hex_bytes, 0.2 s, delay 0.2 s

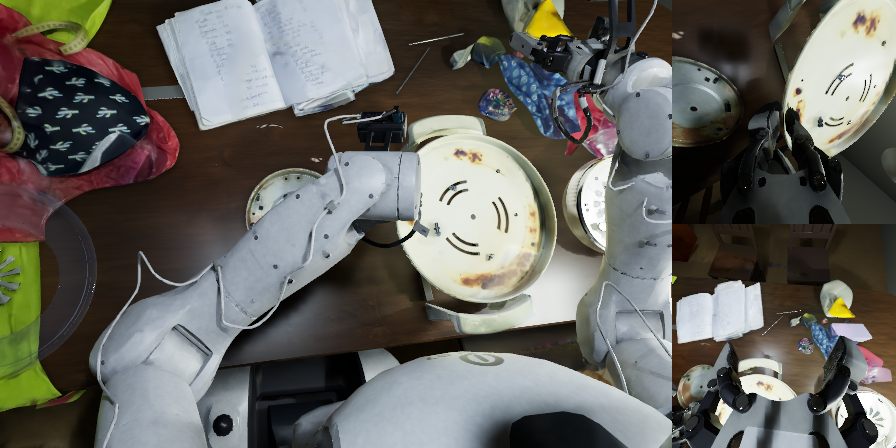R 431 535 431, -15 56 82, 98 -2 20, 120. L 256 717 223, 42 88 22, 91 -41 -9, 4. Camera 858, 21 95 24, 98 -22 0

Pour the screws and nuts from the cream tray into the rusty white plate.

8008008008008008000008EE7C978A7AE7A692BFFF
